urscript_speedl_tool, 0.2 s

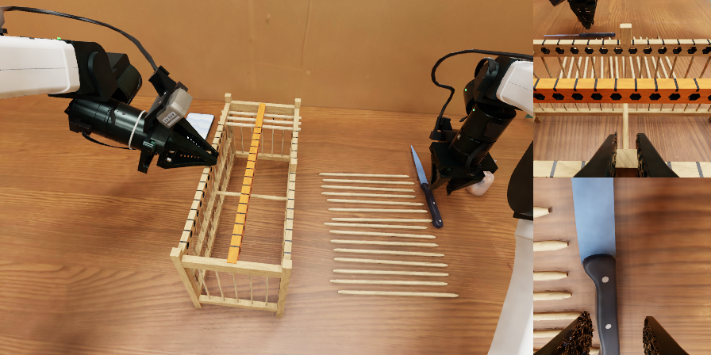R 374 478 398, -1 100 -3, 100 1 -8, 31. L -87 336 336, 91 40 -10, -11 0 -99, 12. Camera 523, 1 75 66, 100 -2 0

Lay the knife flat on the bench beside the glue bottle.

speedl(in_tool([0.004, -0.004, 0.037, 0.00, 0.00, 0.00]), a=5) # right
rq_move(171) # right
speedl(in_tool([0.000, 0.000, 0.000, 0.00, 0.00, 0.00]), a=5) # left
rq_move(255) # left
